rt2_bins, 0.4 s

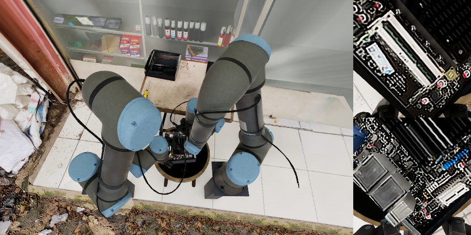R 282 -127 -99, -4 3 -100, 62 78 0, 56. L 108 24 -98, 4 -3 -100, -62 -78 0, 57. Camera -173 -46 968, 47 0 -89, 1 -100 1

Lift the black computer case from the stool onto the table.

0 128 127 145 128 128 128 123 127 129 146 128 128 128 123
